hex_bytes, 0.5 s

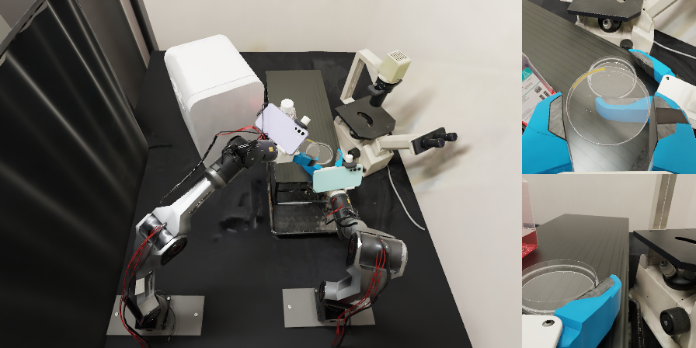R 226 781 586, -9 11 99, 100 1 9, 113. L 152 705 542, 62 61 49, 62 1 -78, 96. Camera 964, 1 84 54, 100 -1 0

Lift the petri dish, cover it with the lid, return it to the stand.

7F47FC8038038117FF4048008008008008008005AD
